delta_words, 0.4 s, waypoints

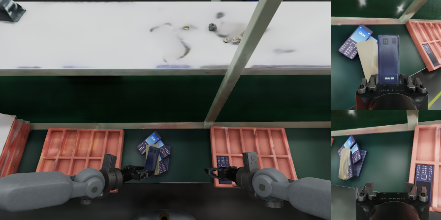R 209 872 173, -34 88 33, 94 31 14, 76. L -72 904 175, 59 75 31, 79 -48 -38, 54. Camera 1024, 0 88 47, 100 -1 0

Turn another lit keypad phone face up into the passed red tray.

R left 54 up 45 away 33 tipaway 10 ccw 9 tipleft 21 open 1 L right 18 up 59 away 37 tipaway 7 cw 6 tipright 16 close 41
